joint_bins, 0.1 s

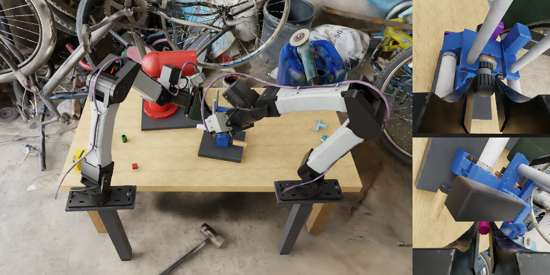R joints 58 72 44 -28 13 -60, 216 -112 568, 48 34 -81, 76 30 58, 12. L joints -32 118 61 23 74 8, 267 -27 545, -31 -94 -15, -89 23 40, 28. Camera -578 26 1402, 66 -3 -75, -4 -100 0

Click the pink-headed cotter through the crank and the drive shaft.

126 131 132 122 123 128 0 128 128 128 128 128 128 0
